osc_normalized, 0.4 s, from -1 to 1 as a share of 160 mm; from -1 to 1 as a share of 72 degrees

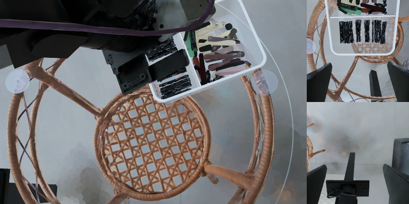R 275 -439 323, 50 0 -87, 2 -100 1, 87. L 218 40 139, 22 -45 -87, -93 -35 -6, 86. Camera 13 -29 700, 21 9 -97, 2 -100 -9

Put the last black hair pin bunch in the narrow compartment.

[0.000, 0.000, 0.000, 0.000, 0.000, 0.000, -1.00, 0.000, 0.000, -0.002, 0.000, 0.000, 0.000, -1.00]
